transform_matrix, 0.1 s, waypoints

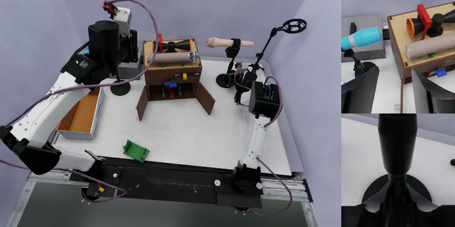R 606 -308 55, 93 34 -10, 35 -94 1, 17. L 361 160 404, 96 -11 -25, -12 -99 0, 42. Camera -188 -13 849, 53 2 -85, 7 -100 2
right matrix: 0.092 0.346 0.934 0.606 0.048 -0.938 0.343 -0.308 0.995 0.013 -0.103 0.055; gripper: 0.017
left matrix: 0.244 -0.116 0.963 0.361 -0.030 -0.993 -0.112 0.160 0.969 -0.001 -0.246 0.404; gripper: 0.042

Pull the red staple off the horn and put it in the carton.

right matrix: 0.092 0.346 0.934 0.606 0.048 -0.938 0.343 -0.309 0.995 0.013 -0.103 0.055
left matrix: 0.249 -0.121 0.961 0.372 -0.030 -0.993 -0.117 0.147 0.968 0.001 -0.251 0.395; gripper: 0.041
